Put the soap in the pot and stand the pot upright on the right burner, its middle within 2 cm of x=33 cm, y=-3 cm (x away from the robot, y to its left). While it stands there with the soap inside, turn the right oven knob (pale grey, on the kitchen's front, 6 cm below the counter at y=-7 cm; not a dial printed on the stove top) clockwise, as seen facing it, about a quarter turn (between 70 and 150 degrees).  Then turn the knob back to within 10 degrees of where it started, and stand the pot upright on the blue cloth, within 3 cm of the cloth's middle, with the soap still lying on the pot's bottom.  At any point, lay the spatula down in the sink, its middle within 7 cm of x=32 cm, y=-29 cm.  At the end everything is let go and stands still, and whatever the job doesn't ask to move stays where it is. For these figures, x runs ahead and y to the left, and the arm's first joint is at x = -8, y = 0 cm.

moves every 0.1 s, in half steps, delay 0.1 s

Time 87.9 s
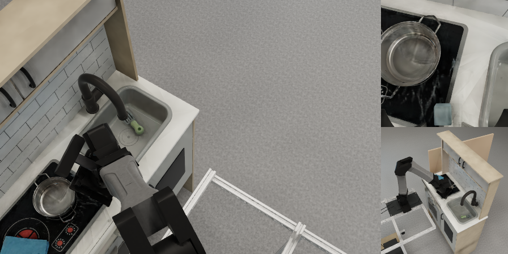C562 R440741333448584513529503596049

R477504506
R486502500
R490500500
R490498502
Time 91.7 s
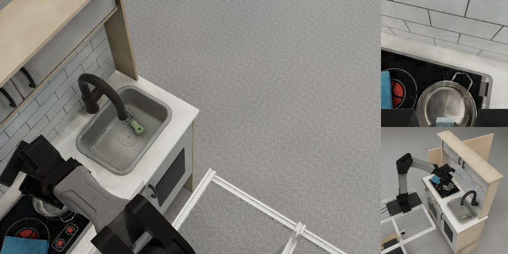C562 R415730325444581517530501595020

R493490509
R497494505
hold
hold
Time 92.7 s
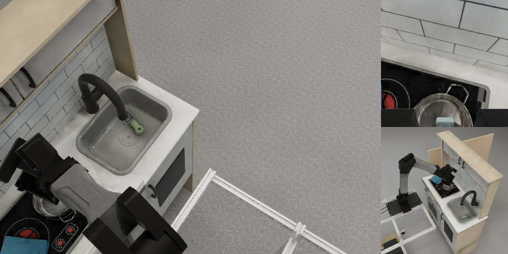C562 R411734329442579519530500595020

R493542493497500496490
R500528490
R506522487
R510516488
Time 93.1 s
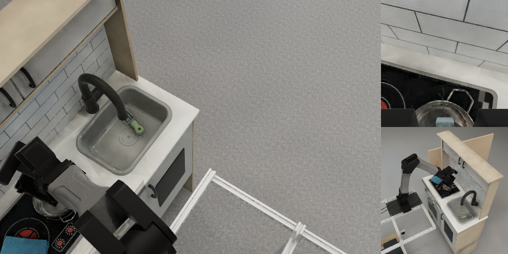C562 R409738329442579519530500595020

R508514488
R508516488
R508516488
R508514488
R510514488
R510512490
R507510493
R502502498
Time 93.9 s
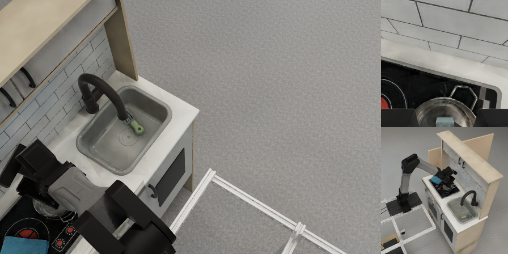C562 R410740328443580518530501595020

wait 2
R502502500500500500514
R502502500500500500513
R502500500500500500512
R500498500
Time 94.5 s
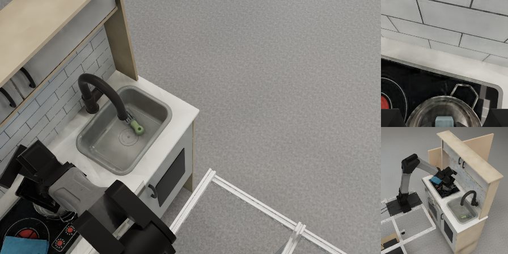C562 R410740328443580517530501595033

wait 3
R495464507505500505500
R490428514508500511500
R500404510508500513500
R502380512511502514500
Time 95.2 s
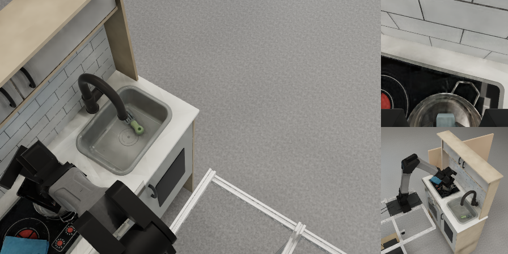C562 R411740327444581516530502595031

R523374506512506520500
R549382502508512525500
R597414486503520528500
R632454463493522528500
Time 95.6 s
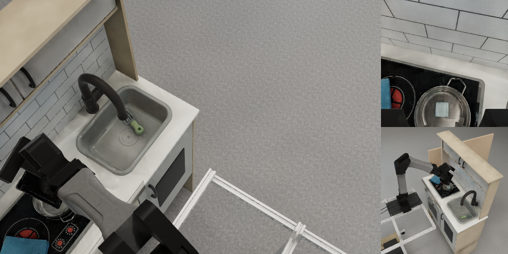C562 R417725327439576523535500594031

R640474452489526532500
R630468454491528540500
R617488460496522539500
R608516466497514533500
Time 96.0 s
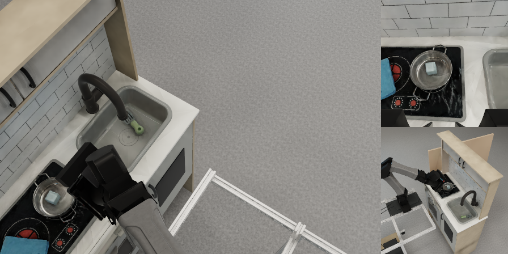C562 R443722321435568533552509585031

R584570471495500519500
R565602477498490512500
R533608482499484508500
R517606481499484504500
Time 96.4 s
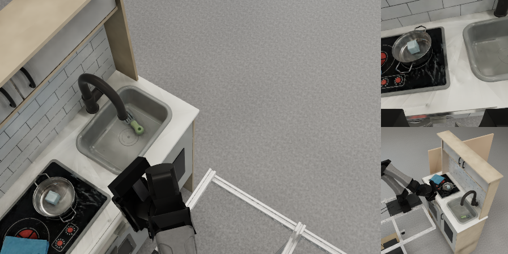C562 R459735318432563537559517579031

R500578486501486504500
R498558490501490504500
R497528496501494504500
R497508496501496504500
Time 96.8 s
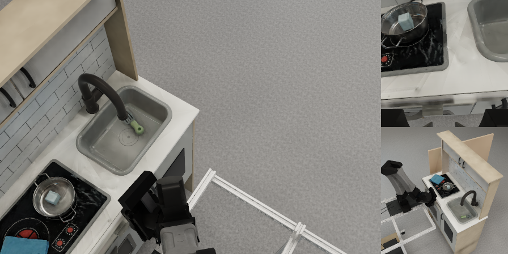C562 R460750316430563533555519581031

R498494500503496504500
R497492505505496503500
R497492505505496503500
R499492504505496503500
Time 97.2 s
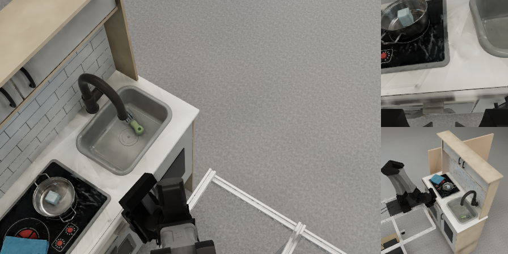C562 R460751315430563532555519581031

R499492504
R499494504
R499494504
R499496504
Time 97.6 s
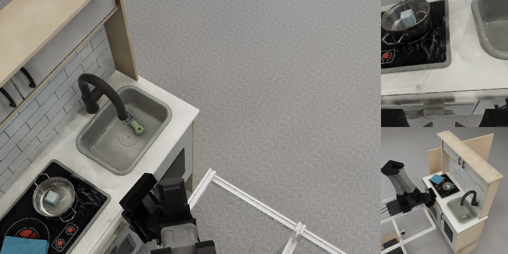C562 R460751315428562532553519583031

R501496504
R501496504
R501496504
R499496504
R498498502
R500498502
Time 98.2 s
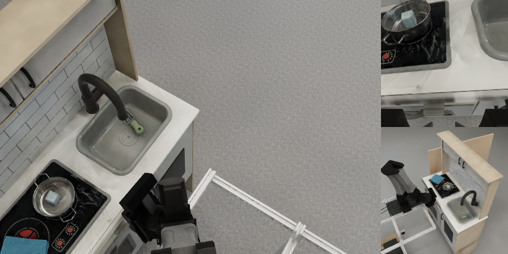C562 R460750316428562532553519583031

hold
hold
hold
hold
R487514496506502499526
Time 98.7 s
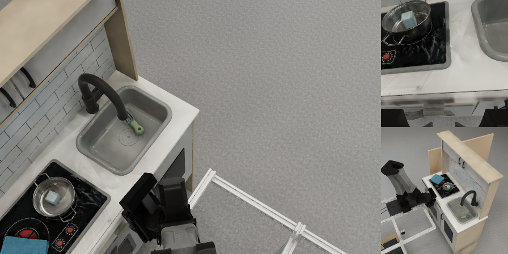C562 R460750316428562532553518583031

R474530490511502496526
R469550475507504493513
R478572455494508489500
R500500500500500500500
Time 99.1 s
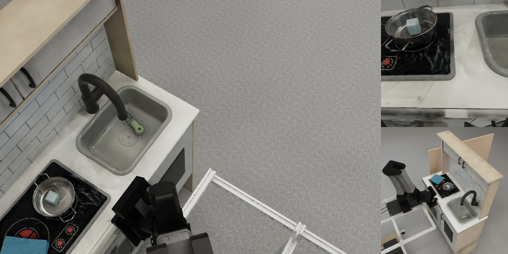C562 R456750318427556539551507586057

R500500500500500500500
R491490508507496503500
R498502498
R501506492
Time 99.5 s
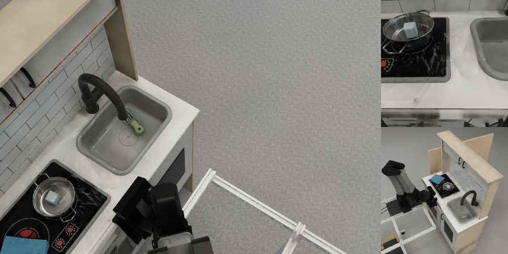C562 R457749319427555541552505585057

R495500497
hold
R498512490494500499500
R501522480489502496500
R503532471483504495500
R504542465479506493500
R502550461480506491500
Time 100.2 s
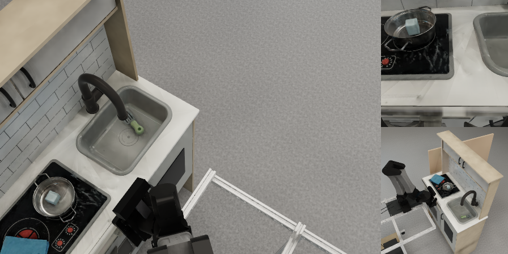C562 R456751318427556539552508585057

R499552460482506491500
R496550466488506490500
R495548472492506489500
R496542478496508490500
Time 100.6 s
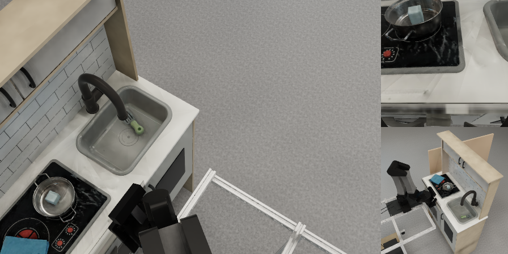C562 R454756315428559537551509585057

R499538480496508490500
R499532484499508492500
R496524490503506493500
R502520489499506494500
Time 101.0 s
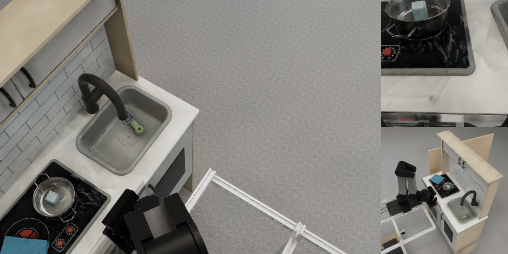C562 R451758315429558540551504586057

R508520486495506495500
R508514488495506495500
R510514488495506495500
R510514488495504495500
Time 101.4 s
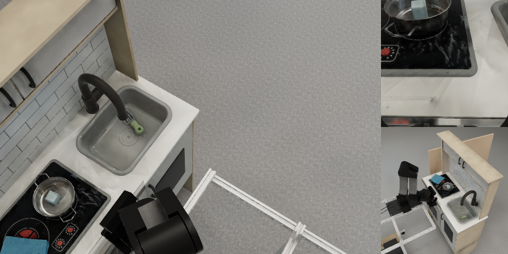C562 R450759315430558541552503585057

R510514488495504497500
R508512488495502497500
R505508491
R501502496
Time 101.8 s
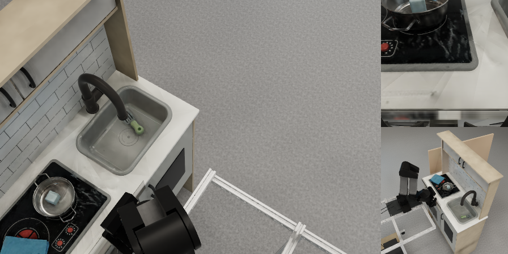C562 R451760314431559541553503585057

hold
hold
hold
hold
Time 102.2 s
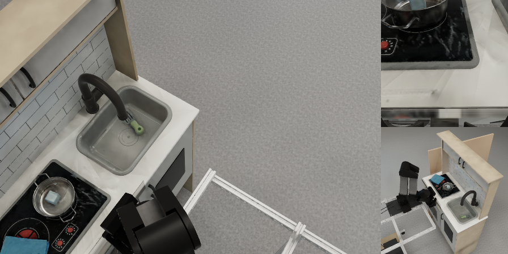C562 R451761313431560541554504584057

hold
hold
R497496507502502502460
R496494511505502503460
